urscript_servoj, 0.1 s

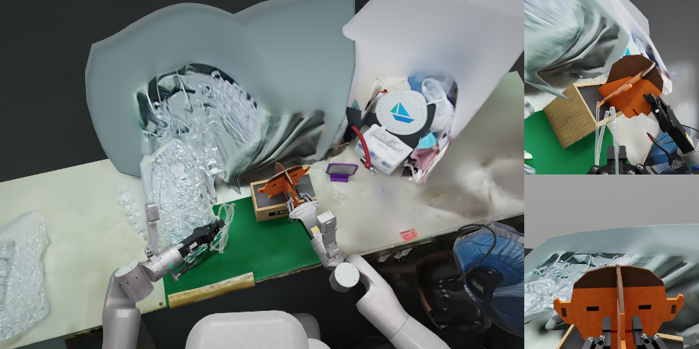R joints -4 41 -33 -114 32 -6 -17, 467 -121 187, 92 40 0, 40 -92 0, 22. L joints 13 23 -3 -119 -70 49 -13, 402 89 175, 59 -78 -19, -43 -50 75, 3. Camera 73 -12 1133, 44 -2 -90, -6 -100 -1
servoj([-0.0759, 0.7149, -0.5745, -1.9883, 0.5499, -0.0975, -0.2974]) # right
rq_move(176) # right
servoj([0.2246, 0.4071, -0.0444, -2.0764, -1.2151, 0.8597, -0.2298]) # left
rq_move(243) # left

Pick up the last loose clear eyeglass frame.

rq_move(170) # right
servoj([0.2221, 0.4055, -0.0409, -2.0762, -1.2139, 0.8578, -0.2294]) # left
rq_move(255) # left
